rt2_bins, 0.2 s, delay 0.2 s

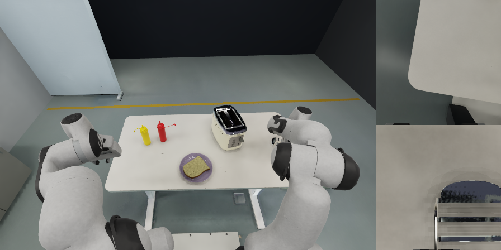R 573 -505 75, 3 0 -100, 89 -46 2, 2. L 346 473 251, -1 0 -100, 19 -98 0, 35. Camera -83 61 961, 68 2 -74, 0 -100 -2

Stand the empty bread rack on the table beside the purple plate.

0 128 128 128 128 129 128 255 128 128 128 128 128 128 137
